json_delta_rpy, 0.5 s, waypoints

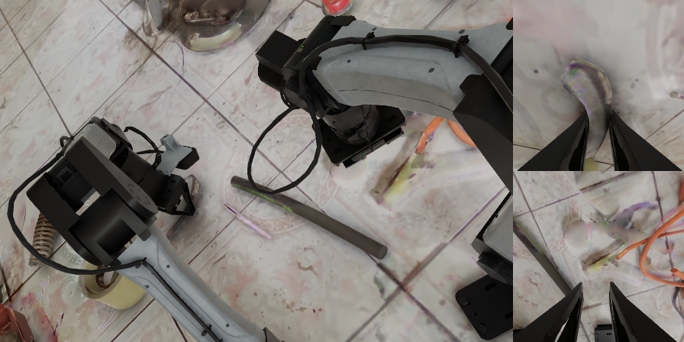R 230 -86 123, 28 -2 -96, -4 -100 1, 37. L 431 275 13, 0 0 -100, -74 -67 0, 30. Camera -215 -79 702, 66 20 -73, -30 -82 -49

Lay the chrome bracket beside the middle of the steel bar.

{"right": {"position": {"x": -0.4, "y": 0.6, "z": -0.1}, "rotation": {"roll": 0.0, "pitch": 0.0, "yaw": 0.4}}, "left": {"position": {"x": -32.4, "y": -65.8, "z": 58.0}, "rotation": {"roll": -0.2, "pitch": 0.2, "yaw": 22.7}, "grip": 0.13}}
